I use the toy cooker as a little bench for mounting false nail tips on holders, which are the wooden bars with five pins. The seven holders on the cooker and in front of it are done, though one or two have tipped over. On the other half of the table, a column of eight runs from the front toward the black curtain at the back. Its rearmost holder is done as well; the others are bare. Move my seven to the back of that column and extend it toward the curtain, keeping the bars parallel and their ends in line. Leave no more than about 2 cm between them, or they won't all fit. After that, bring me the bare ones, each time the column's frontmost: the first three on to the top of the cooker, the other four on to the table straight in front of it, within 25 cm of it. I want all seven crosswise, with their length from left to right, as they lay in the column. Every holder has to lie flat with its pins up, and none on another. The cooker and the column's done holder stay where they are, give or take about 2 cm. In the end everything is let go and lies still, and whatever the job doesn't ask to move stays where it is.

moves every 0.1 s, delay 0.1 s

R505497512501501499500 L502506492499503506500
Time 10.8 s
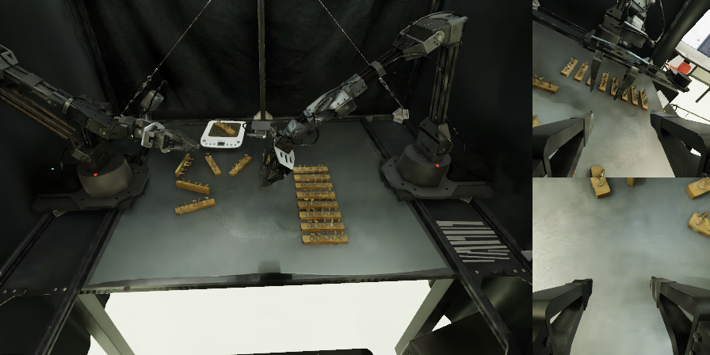C538 R493632414441581497503498400054 L452604414598518493498547588055

R509494523502502498500 L504511485498505512500
R513488532502504498500 L506515479498507517500
R514483535502505499500 L507517476498508519500
R516482534502504499500 L505518477499507519500
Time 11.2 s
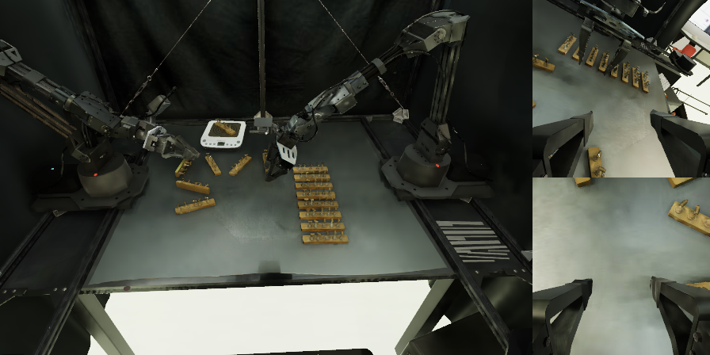C538 R497632422444583501501501400054 L452610409593534487494549587055

R518483533502504498500 L504518479501507519500
R520483532501504498500 L502519481502505519500
R521484532501504498500 L500519482503505520500
R523485531501504498500 L499517485504503519500
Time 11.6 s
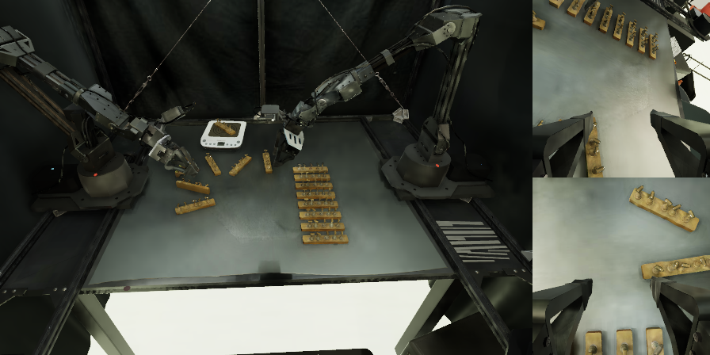C538 R503628434448585505497504400054 L452619403581556482487547587055

R524485529501503498500 L498516486505502519500
R525485527500503498500 L498514489506501519500
R527487526500503498500 L497514492508500518500
R528487525500503498500 L496512495509498517500
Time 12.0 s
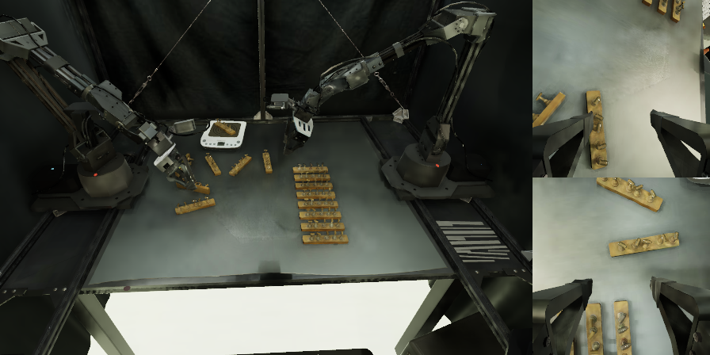C538 R512624445451587508493506400054 L450627399563576484477537590055

R530488523500503497500 L497510497511498516500
R531488521499503497500 L498506499513497515500
R532488520499502498500 L499504501514496513500
R533489518498502498500 L499504502516495511500
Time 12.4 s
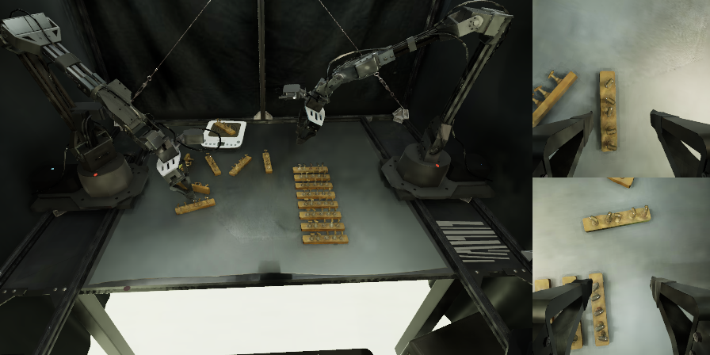C538 R523621454455589510491507401054 L447632399545589498466519592055

R534490516498502498500 L501504504517495510500
R535490513498502498500 L502500502511498505500
R536491511497502499500 L505496500505499501500
R536491509497501499500 L506494498
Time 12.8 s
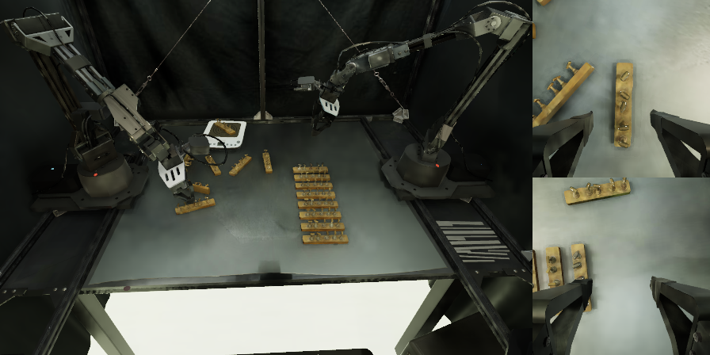C538 R535617460458590510490506401054 L445635401532593515461499592055

R537492506496501499500 L505495497
R538492502496500500500 L505494496
R538492500496500501500 L505494497
R537493496496499502500 L503496497
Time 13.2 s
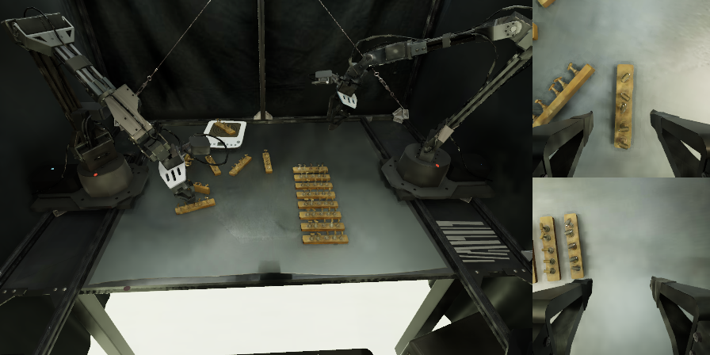C538 R549614463459591507490503401054 L445635401532593516460498592055

R536494493496499502500 L503497498
R535494488496498504500 L502498499
R533494486496497505500 L501498500
R521497489496498503500
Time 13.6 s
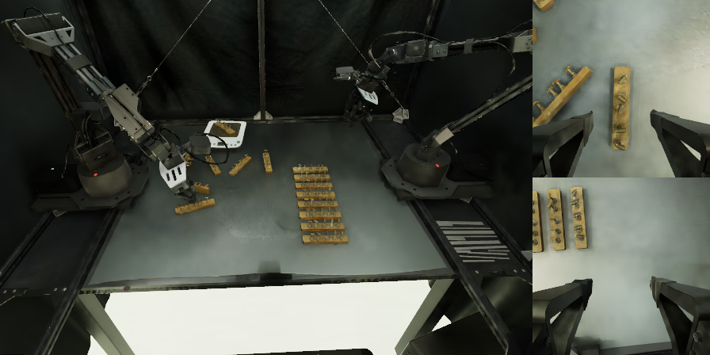C538 R562612461457590504493501400054 L446634400533593515460499592055

R516498487497498504500
R514498484498497505500
R515497486498497506500
R509499491498499504500
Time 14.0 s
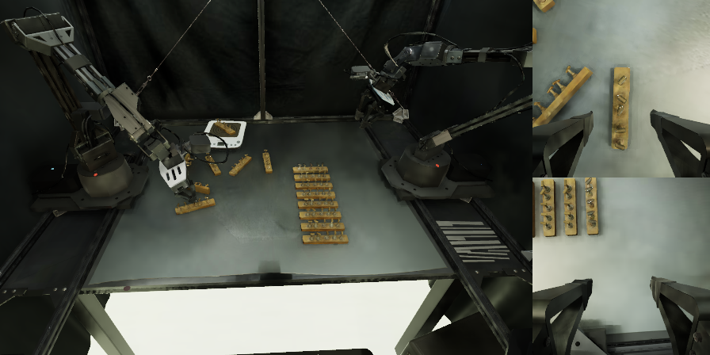C538 R570610457452588501497500400054 L446634400534593515460499592055

R506500491498499504500
R504499489498497504500
R504499490498498504500
R503499492499498504500
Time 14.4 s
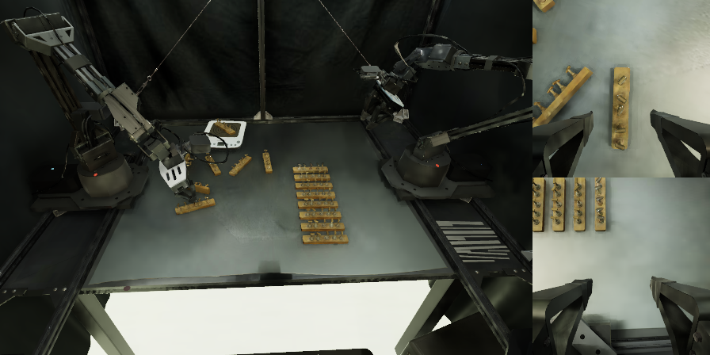C538 R573609454448585501500501400054 L446634400534593515460499592055

R502500493498499503500
R501500493498499503500
R501500491499498504500
R501500491499498504500
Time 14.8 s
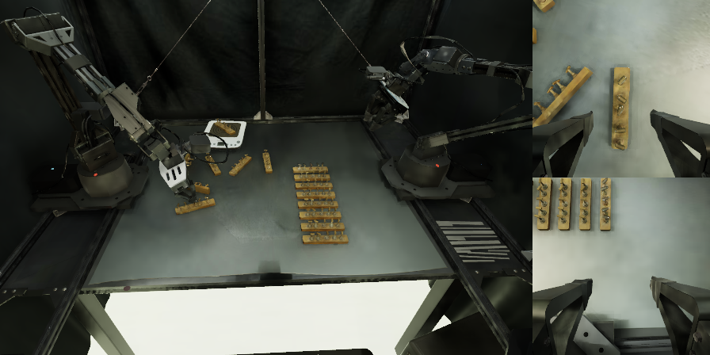C538 R575609452445584501502502400054 L446634400534593515460499592055

R500500494498499503500
R499501497
R498501498
R498500499
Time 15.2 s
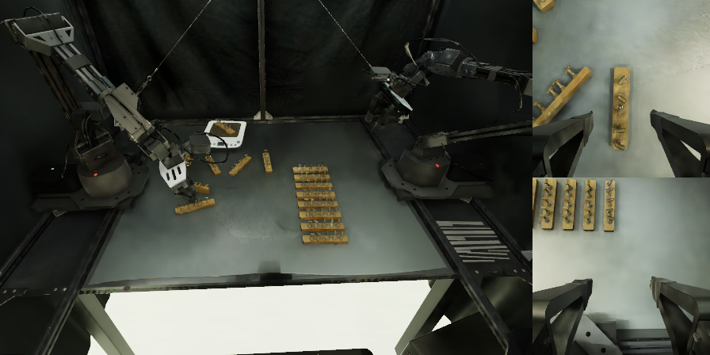C538 R575609450443582501503503400054 L446634400534593515460499592055

R498501499
R498501499
R498501499
hold
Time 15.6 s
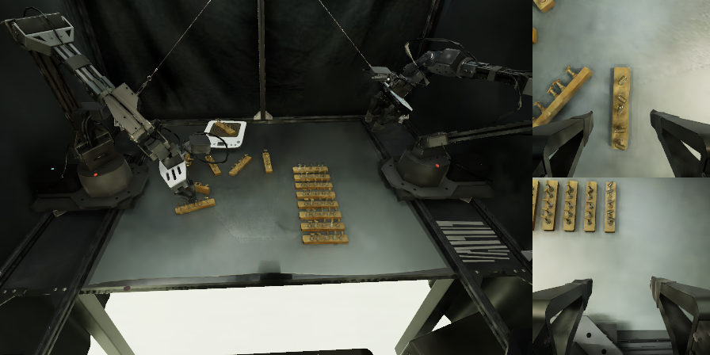C538 R575609450443582500503502400054 L446634400534593515460499592055

hold
hold
hold
hold
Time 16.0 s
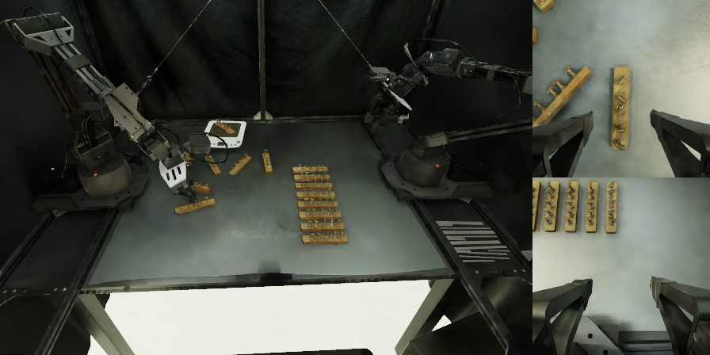C538 R575609450443582499503501400054 L446634400534593515460499592055

L500503501
L500506502499500499500
L499508504
L497511505
L496513505
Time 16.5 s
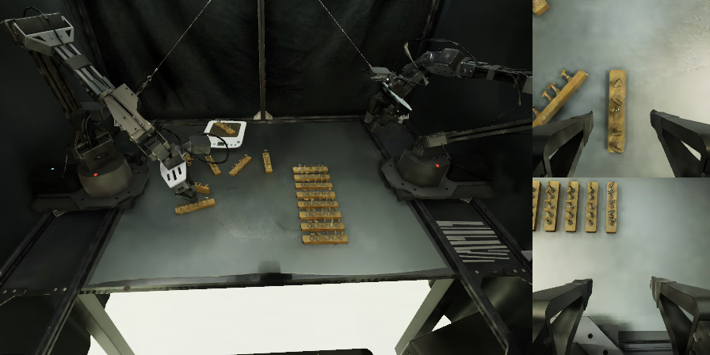C538 R575609450443582499503501400054 L447634400536592513462502592055

L495513505
L495513505
L495513505
L495513504
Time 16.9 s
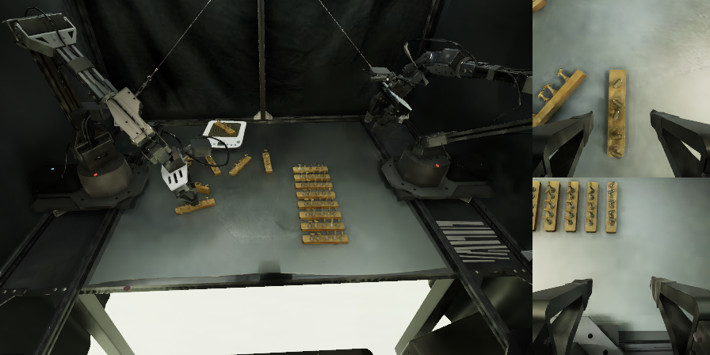C538 R575609450443582499503501400054 L448637400536592513462502592055

L495513505
L495513505
L495513505
L494513505
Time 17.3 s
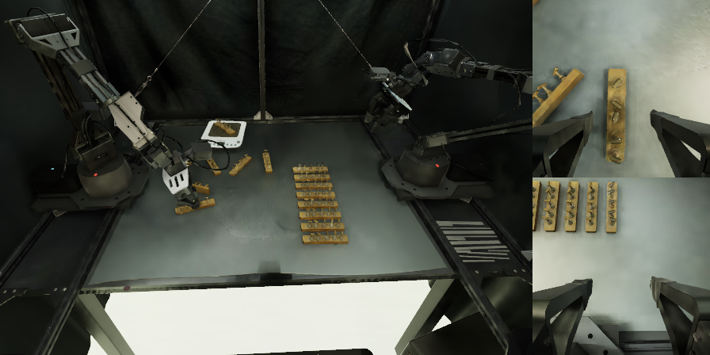C538 R575609450443582499503501400054 L448639400536592513462502592055

L494513506
L495512505
L494513505
L494513505
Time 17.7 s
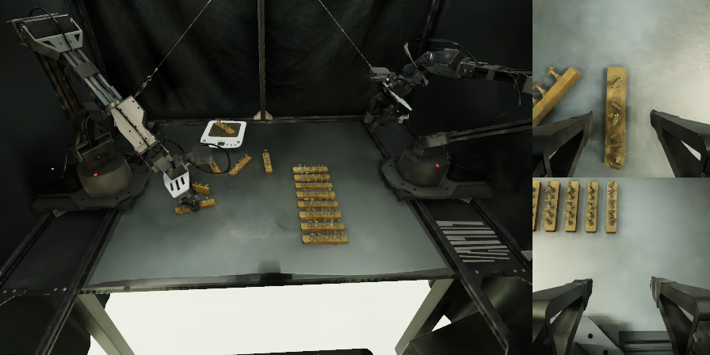C538 R575609450443582499503501400054 L448642400536592513461502592055

L494513505
L494513506
L494513505
L494512506
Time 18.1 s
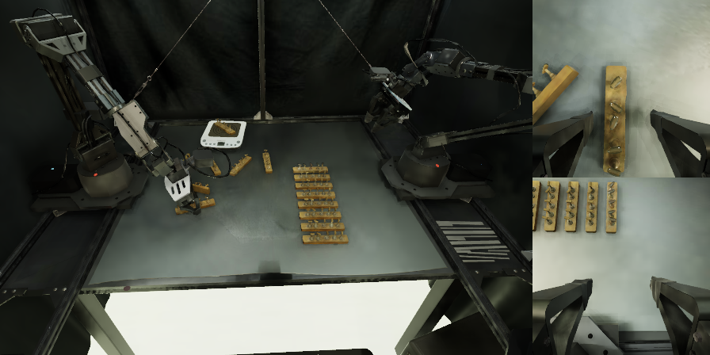C538 R575609450443582499503501400054 L448645400536592513461502592055

L494512505
L493513506
L494512505
L500500500500500500500
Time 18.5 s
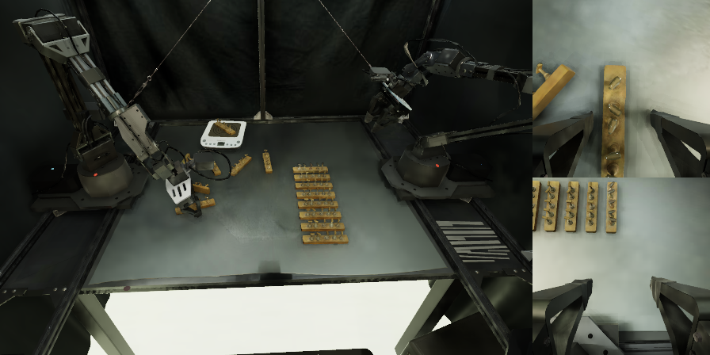C538 R575609450443582499503501400054 L449647399537592513461503592055

L500500500
L498501501
L499501501
L499501501
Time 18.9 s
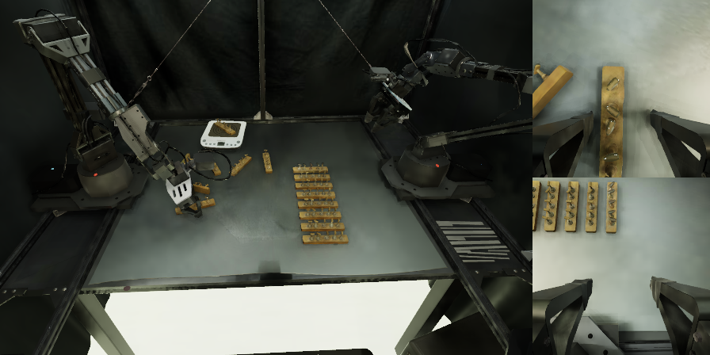C538 R575609450443582499503501400054 L449647399537592513461503592055

L499501501
L499501501
L499501501500500500460
L499501501500500500460
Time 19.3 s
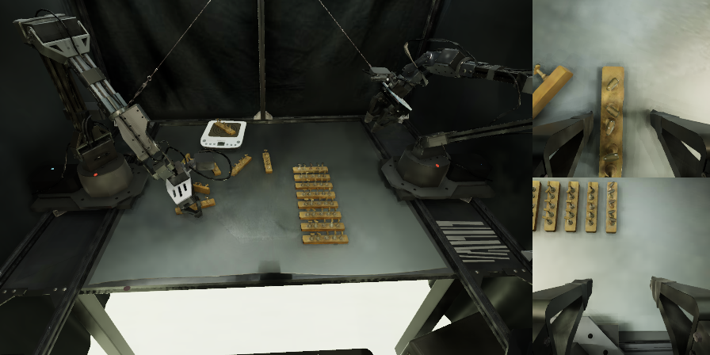C538 R575609450443582499503501400054 L449647399537592513461503592048

L499501502500500500460
L499501502500500500478
L498501502500499500479
L498502502500499500479
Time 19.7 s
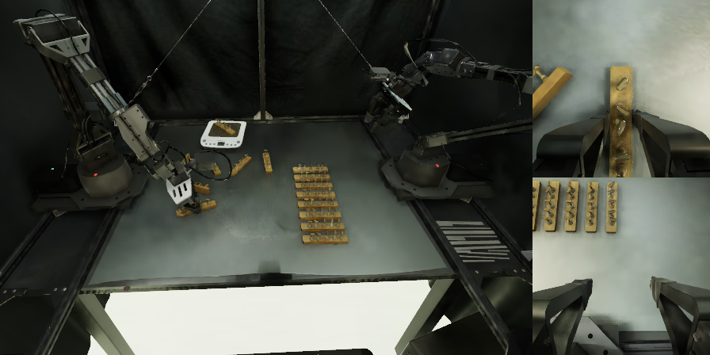C538 R575609450443582499503501400054 L449647399538592513462503592022

L498489502
L498475501
L499467501
L502465498
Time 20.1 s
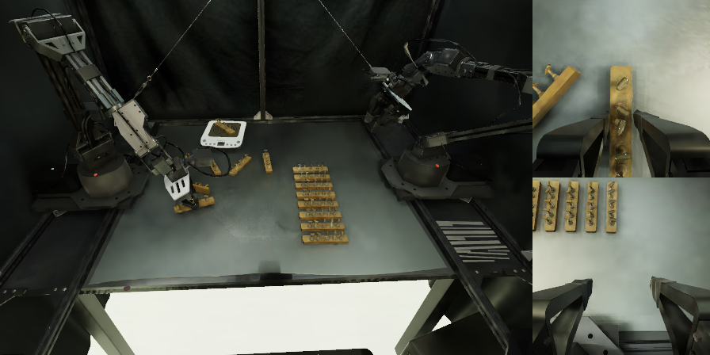C538 R575609450443582499503501400054 L448643400536592514462502592022

L503476497
L504487496
L504494496
L504495496
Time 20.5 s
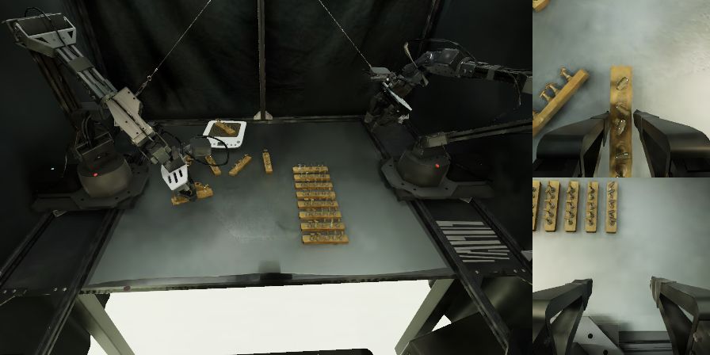C538 R575609450443582499503501400054 L447636400536592514460502592022

L505495496
L505495496
L503496497
L502497498
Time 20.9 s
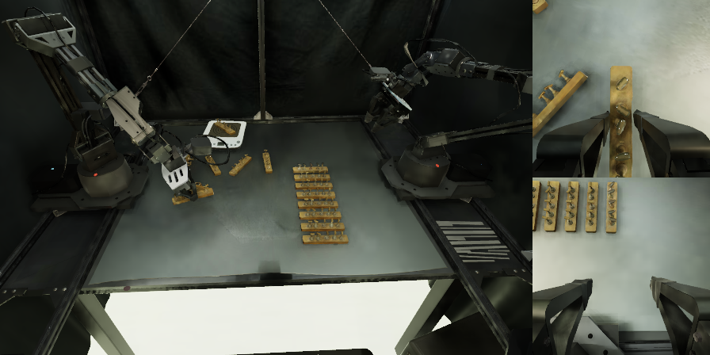C538 R575609450443582499503501400054 L448636400537592513461503592022

L501498499
hold
hold
L511498506500502500490
L521497512500503500490
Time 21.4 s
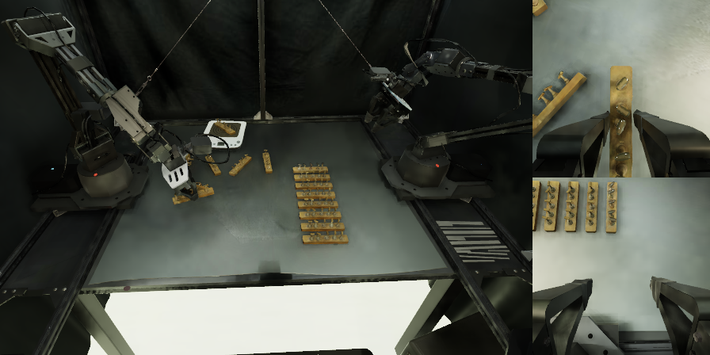C538 R575609450443582499503501400054 L449635400538592513462503592022

L529498519500502500490
L532499522500502501490
L533500522500502501490
L534500521499502500490
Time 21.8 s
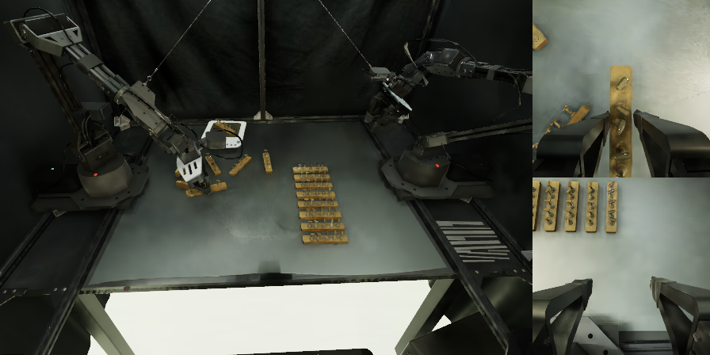C538 R575609450443582499503501400054 L457634405538592511467502594022

L534500521499502500490
L534500521499502500490
L534500522499502500490
L534499522499502499490
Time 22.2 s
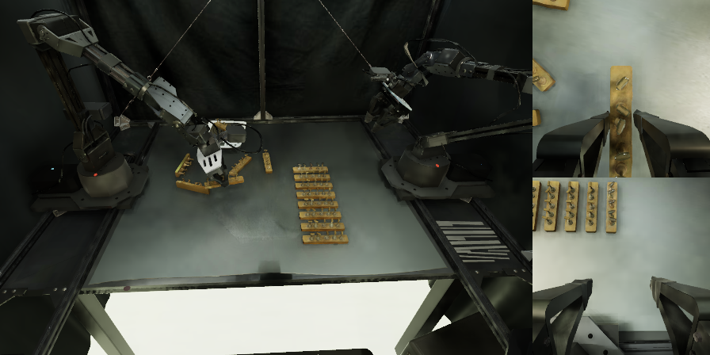C538 R575609450443582499503501400054 L470633413538592509472502596022

L534499521499502499490
L535499521499502499490
L535499522499502499490
L534499522499502499490
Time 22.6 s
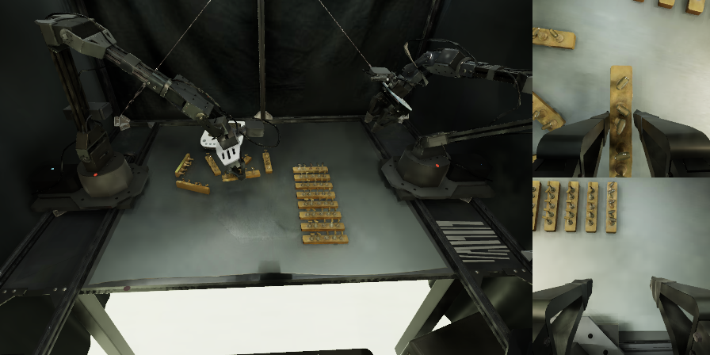C538 R575609450443582499503501400054 L481633420539592507478502597022

L533499523499501500490
L534498522500502500490
L534497522500502499490
L534497522499502499490
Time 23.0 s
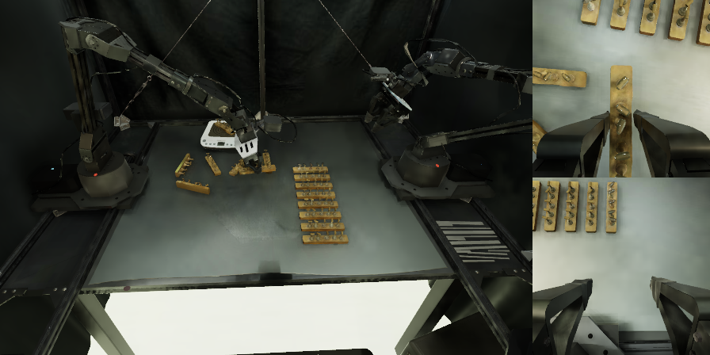C538 R575609450443582499503501400054 L493633428538592506482501598022

L534497522499502499490
L534496523499502499490
L534496522499502499490
L534496522499503499490
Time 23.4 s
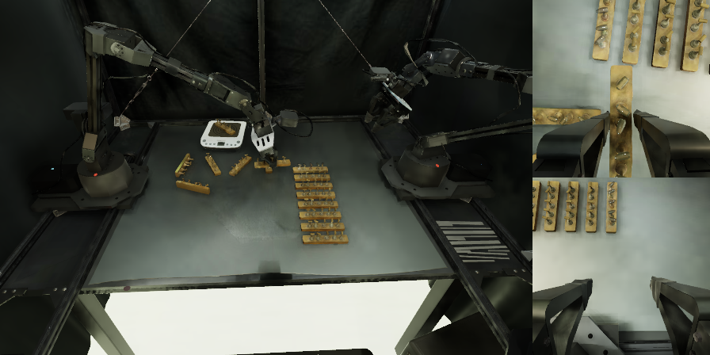C538 R575609450443582499503501400054 L504633435539592504487501599022

L534494522499503499490
L535493523499502499490
L534493523499502499490
L534492522500503498490
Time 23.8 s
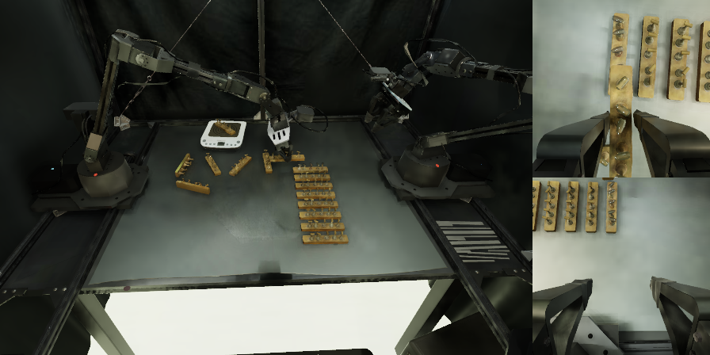C538 R575609450443582499503501400054 L516633442538592501492502600022

L534492522500503498490
L535492523499503498490
L531499520499502498490
L526503518499501498490
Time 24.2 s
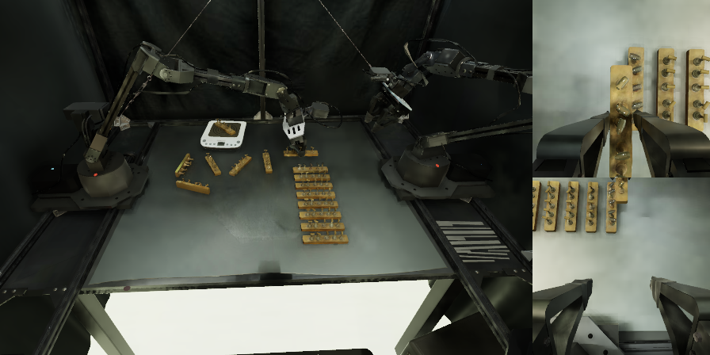C538 R575609450443582499503501400054 L527634450538593499497502600022

L520504513
L513505509
L508504505
L505504504500500498490
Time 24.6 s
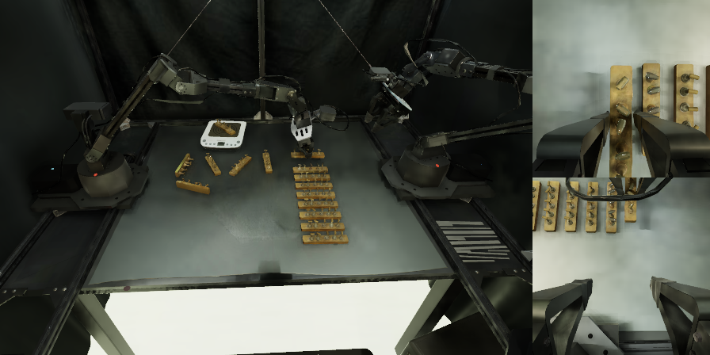C538 R575609450443582499503501400054 L533639453537593498498502600022

L505501504
L505498504500500497490
L504496504500499497490
L504496504500499497490
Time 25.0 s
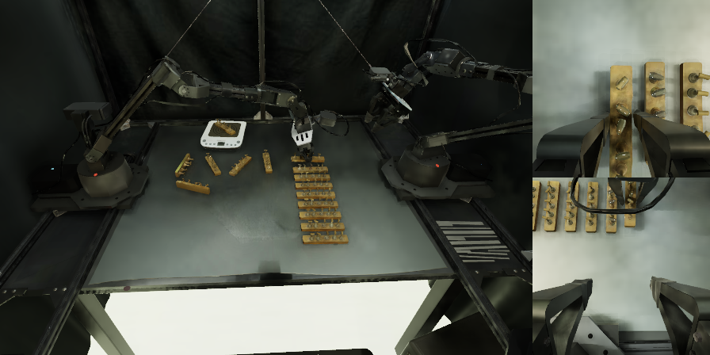C538 R575609450443582499503501400054 L533643453537593498499502600022

L503498504
L501500504
L501498504
L500497503
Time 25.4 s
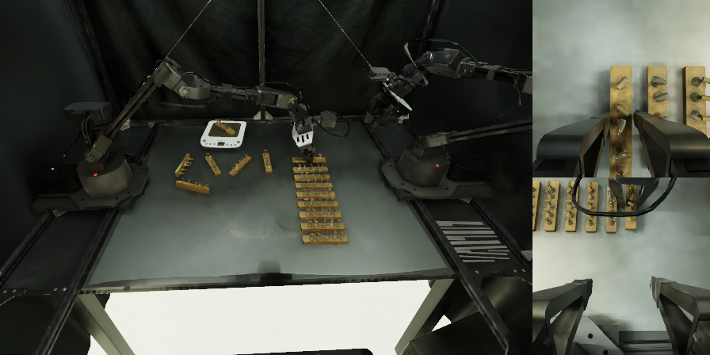C538 R575609450443582499503501400054 L534644454539592499499502600022

L499497503
L499496503
L499496503
L500494502
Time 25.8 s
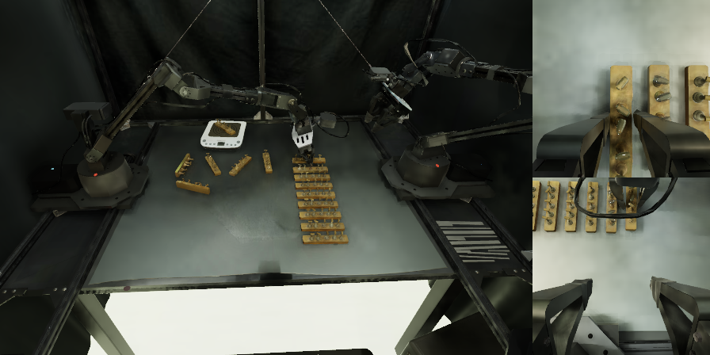C538 R575609450443582499503501400054 L534644454539592498499502600022

L500493501
L500494500
L502493500
L502492500
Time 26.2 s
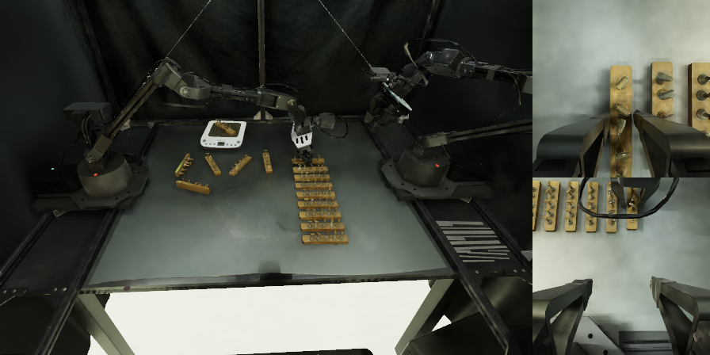C538 R575609450443582499503501400054 L534645454538592498499503600022

L502494500
L501496500
L501497500
hold
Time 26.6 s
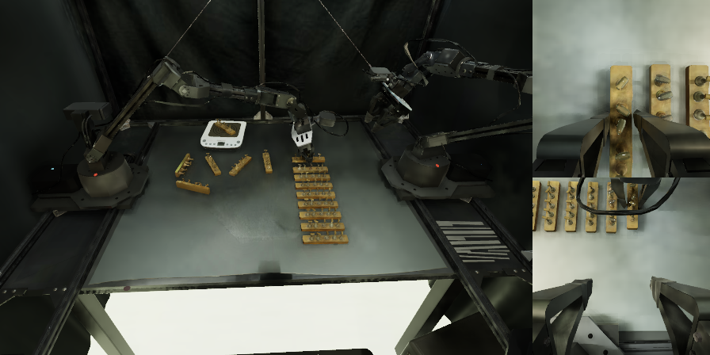C538 R575609450443582499503501400054 L534644454539592498499502600022

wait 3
L502502499
L503505497
L503509497
L503512498
L501512499
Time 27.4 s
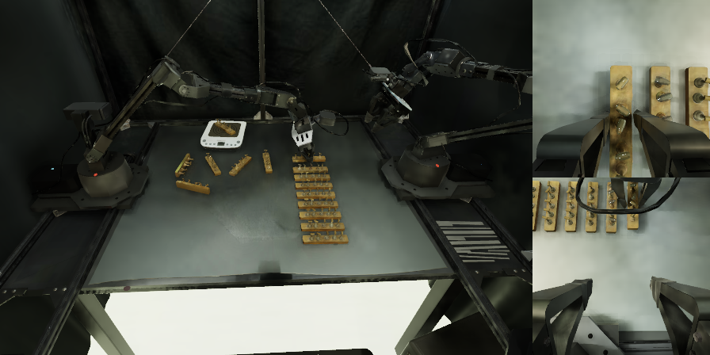C538 R575609450443582499503501400054 L534643455540592499498502600022

L500513498
L499513498
L499513498
L498513498499501502514
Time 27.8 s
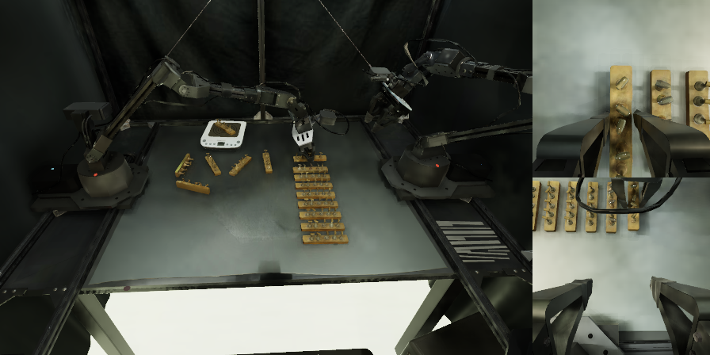C538 R575609450443582499503501400054 L535643455541591499498502600022

L498514498499501502506
L498498499
L499481498
L492471500500503500500
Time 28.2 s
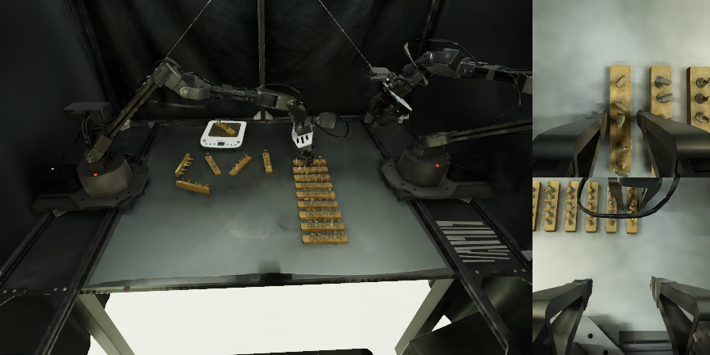C538 R575609450443582499503501400054 L534645454539592498499503600028

L486464501501506499500
L475470502501510499500
L466482504501512500500
L461491505501513500500
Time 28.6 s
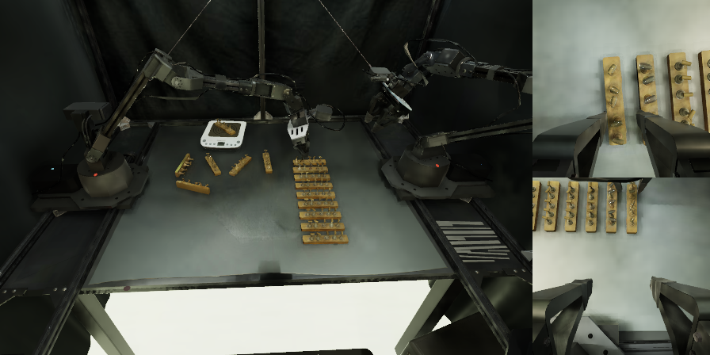C538 R575609450443582499503501400054 L529637453538592495509502600028

L460493505501512500500
L460495503501513500517
L460495502500513501517
L459497502500513501509
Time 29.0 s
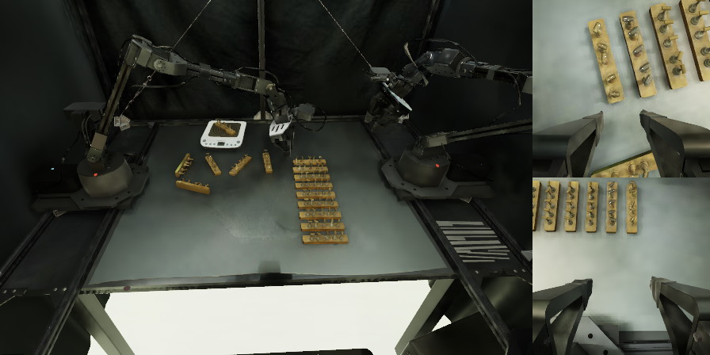C538 R575609450443582499503501400054 L515636454536593490527500596039

L458498503500513501500
L459498502500513501500
L458499502500512501500
L458500501500512501500
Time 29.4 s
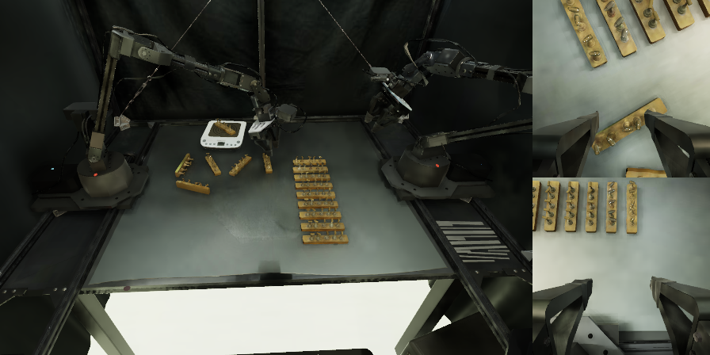C538 R575609450443582499503501400054 L502635454533593485544499590043

L458500501500513501500
L458501501500513502500
L457501501500513502500
L457502500500513502500
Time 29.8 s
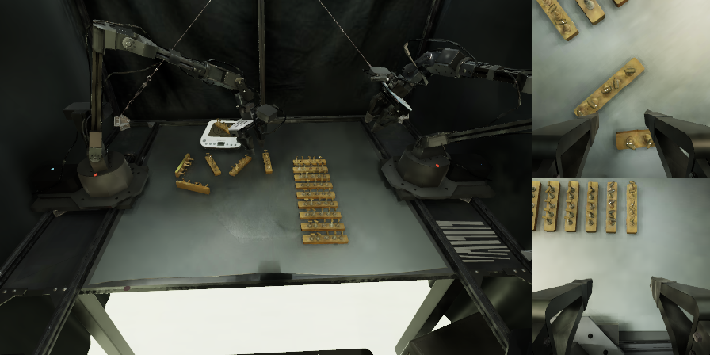C538 R575609450443582499503501400054 L488634455530594481559498581043

L457502499499513502500
L456503499499513503500
L456504499499513503500
L456504499500513503500
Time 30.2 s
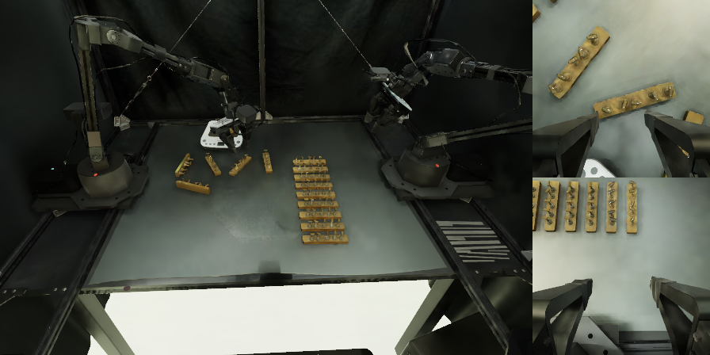C538 R575609450443582499503501400054 L476634455526594478571497571043

L457504499500513503500
L469504498499508503500
L472505498498507503500
L473506497498508503500
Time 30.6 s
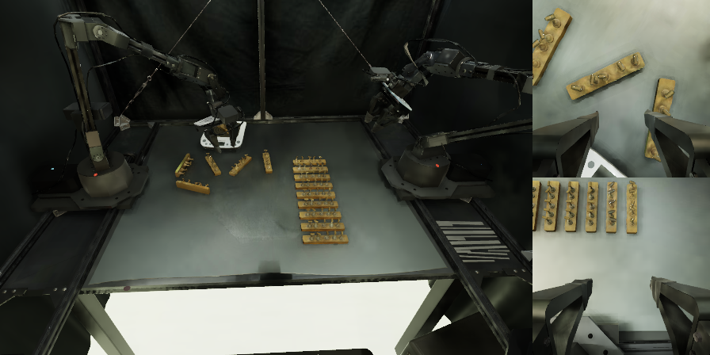C538 R575609450443582499503501400054 L464633455521595476581497558043

L472506498499507503500
L480505497499504503500
L483505497498504503500
L483505497498504503500
